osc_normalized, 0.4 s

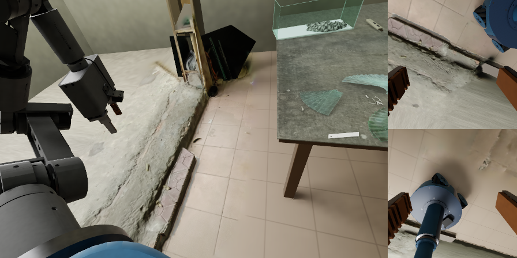R 272 -486 269, -1 0 -100, -67 -74 0, 68. L 282 489 270, 1 0 -100, -67 -74 0, 68. Base. Head 42 48. Camera 177 37 545, 46 58 -68, 64 -74 -20

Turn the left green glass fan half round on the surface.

[0.000, 0.000, 0.000, 0.000, 0.000, 0.000, -1.00, 0.000, 0.000, 0.000, 0.000, 0.000, 0.000, -1.00, 0.121, -0.044, -0.061, 0.000, 0.000]
